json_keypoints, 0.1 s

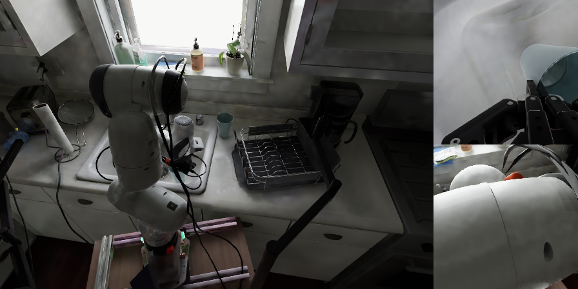R 357 -100 166, 7 9 -99, 61 78 12, 4. Camera -383 -137 1094, 69 -12 -72, -17 -98 0
{"arm": {"points": [347.8, -110.7, 285.5, 349.3, -109.0, 164.9, 363.8, -90.6, 167.7]}}

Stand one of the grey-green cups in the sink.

{"arm": {"points": [357.8, -107.1, 259.0, 360.9, -103.5, 138.7, 373.6, -87.8, 141.2]}}
